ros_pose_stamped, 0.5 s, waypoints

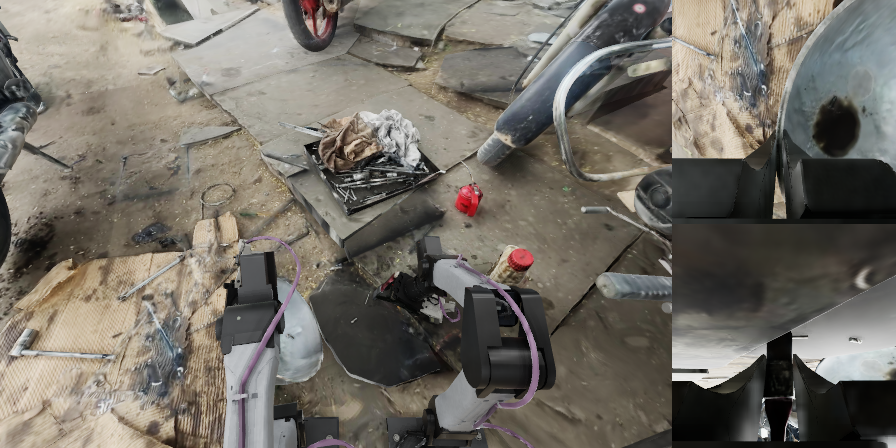R 324 -79 8, 15 37 -92, -92 40 1, 24. L 191 274 160, 44 55 -71, 23 -83 -51, 4. Camera -53 64 763, 64 -2 -77, -2 -100 1
right_pose: {position: {x: 0.3236, y: -0.0792, z: 0.0080}, orientation: {x: -0.536, y: 0.819, z: 0.114, w: 0.169}}
right_gripper: {position: 0.0237}
left_pose: {position: {x: 0.1915, y: 0.2737, z: 0.1596}, orientation: {x: -0.923, y: -0.044, z: -0.251, w: 0.287}}
left_gripper: {position: 0.0039}

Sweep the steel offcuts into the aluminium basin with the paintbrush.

right_pose: {position: {x: 0.3279, y: -0.0496, z: 0.0040}, orientation: {x: -0.574, y: 0.797, z: 0.116, w: 0.149}}
right_gripper: {position: 0.0000}
left_pose: {position: {x: 0.1915, y: 0.2737, z: 0.1596}, orientation: {x: -0.924, y: -0.044, z: -0.251, w: 0.286}}
left_gripper: {position: 0.0000}
